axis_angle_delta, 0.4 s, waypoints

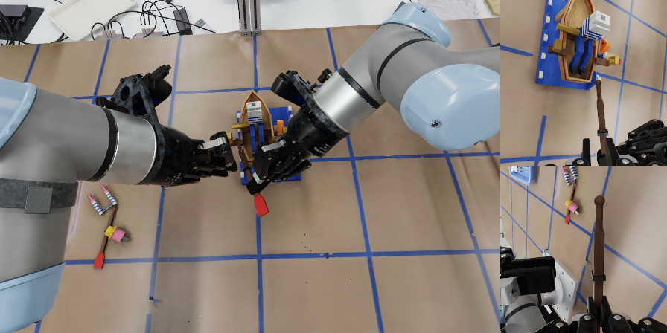R 400 -5 236, -38 67 -64, 21 -61 -77, 8. L 421 42 270, 23 -50 -83, 16 -82 54, 18. Camera 226 -16 698, 41 4 -91, -2 -100 -5

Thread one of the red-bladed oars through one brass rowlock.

right position: 1.1 1.5 1.8; rotation: -0.72 0.51 -0.46 10.2; gripper: 0.0
left position: -9.9 0.0 1.1; rotation: 0.75 -0.66 -0.03 35.7; gripper: 1.8
